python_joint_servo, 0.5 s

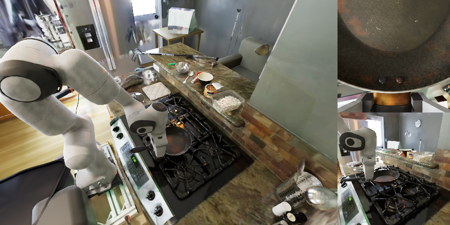R joints -10 -14 -2 -168 -2 145 46, 293 -66 136, -16 2 -99, -20 -98 1, 37. Camera 109 -512 872, 38 60 -71, 85 -53 0
arm.servo_j([-0.179, -0.241, -0.043, -2.928, -0.042, 2.522, 0.806])
arm.gripper.move(0.037)

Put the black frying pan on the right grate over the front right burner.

arm.servo_j([-0.366, -0.132, -0.245, -2.819, -0.162, 2.553, 0.510])
arm.gripper.move(0.000)
